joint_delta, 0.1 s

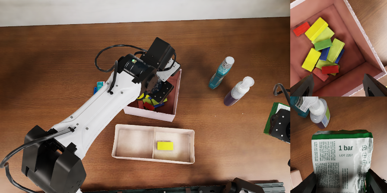R joints -22 54 70 -78 1 2, 184 -332 274, 42 -19 -89, -42 -91 0, 49. L joints -38 108 93 -54 4 5, 343 -30 163, 23 -27 -93, -69 -73 4, 57. Camera 65 22 794, 37 -1 -93, -4 -100 -1

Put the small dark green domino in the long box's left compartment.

R500500500500500500487 L505573535484453379501
